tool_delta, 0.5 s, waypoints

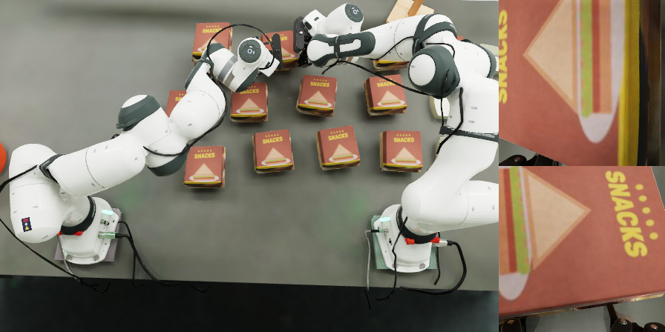R 184 1204 882, -40 89 21, 3 -21 98, 64. L 36 1203 878, 11 83 54, 14 53 -84, 24. Camera 1242, 0 94 33, 100 0 0

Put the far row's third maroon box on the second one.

R526508468501502503500 L511478461499499499499
